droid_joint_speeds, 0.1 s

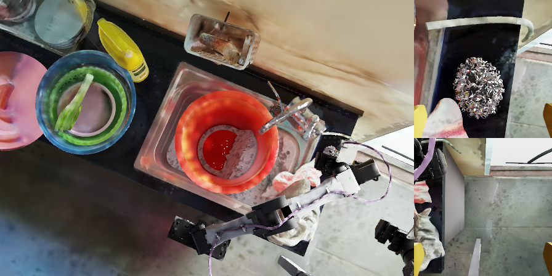R joints -13 76 97 -84 -6 -12, 270 -275 489, 46 -1 -89, 1 -100 1, 93. L joints -43 138 121 -54 -22 -49, 435 -97 246, 47 6 -88, 17 -99 2, 93. Camera 141 263 1675, 13 5 -99, 40 -92 0

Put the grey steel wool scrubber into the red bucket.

[0.00, 0.00, 0.00, 0.00, 0.00, 0.00, 0.00, 0.02, -0.01, -0.01, 0.01, 0.07, 0.04, 0.00]
